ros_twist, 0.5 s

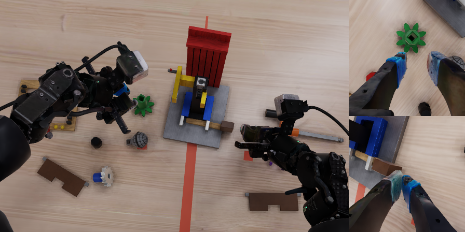R 334 -107 37, 51 55 -66, 21 -83 -52, 0. L 362 124 80, 29 -42 -86, -81 -58 1, 21. Camera 45 9 909, 33 3 -94, 9 -100 0

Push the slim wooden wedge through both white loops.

right_twist: {linear: {x: 0.001, y: 0.010, z: -0.009}, angular: {x: 0.04, y: -0.01, z: 0.00}}
right_gripper: {position: 0.000}
left_twist: {linear: {x: 0.000, y: 0.000, z: 0.000}, angular: {x: 0.00, y: 0.00, z: 0.00}}
left_gripper: {position: 0.022}
